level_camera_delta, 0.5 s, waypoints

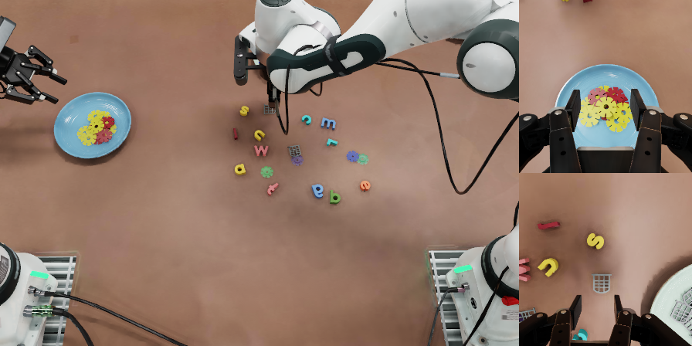R 41 1021 685, 0 100 0, 0 0 100, 44. L -472 920 636, 77 62 -16, -20 0 -98, 53. Camera 1083, 0 91 42, 100 0 0

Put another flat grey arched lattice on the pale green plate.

R493551505500500500499 L500500500500500500501
